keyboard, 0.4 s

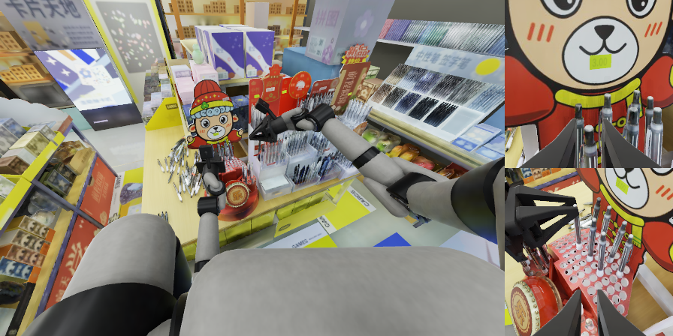R 6 345 515, -84 53 10, 13 1 99, 11. L -152 409 506, -8 -12 99, 100 0 8, 17. Base. Camera 676, 1 71 71, 100 -2 0

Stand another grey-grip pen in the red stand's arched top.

L> a41 r33 s19 k8 q1 l1 x1
